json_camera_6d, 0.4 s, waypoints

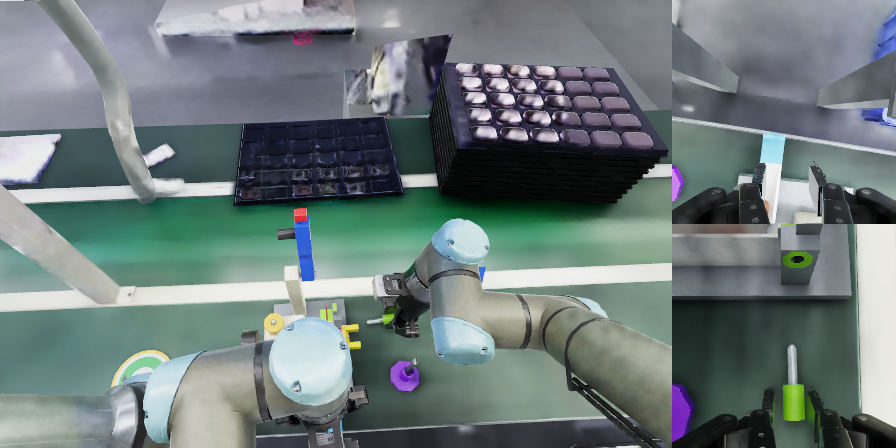R 121 203 761, -22 56 80, -8 -82 56, 29. L -19 311 576, 1 61 80, -98 16 -11, 38. Camera 770, 0 -56 -83
{"right": {"position": [0.121, 0.203, 0.761], "rotation": [-0.973, -0.055, -0.225, -0.083, -0.824, 0.560], "gripper": 0.029}, "left": {"position": [-0.019, 0.311, 0.576], "rotation": [0.196, 0.779, -0.596, -0.981, 0.164, -0.108], "gripper": 0.038}}

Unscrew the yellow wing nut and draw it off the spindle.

{"right": {"position": [0.105, 0.183, 0.702], "rotation": [-0.971, -0.058, -0.230, -0.084, -0.824, 0.560], "gripper": 0.028}, "left": {"position": [-0.074, 0.254, 0.542], "rotation": [0.545, 0.520, -0.658, -0.825, 0.474, -0.308], "gripper": 0.066}}
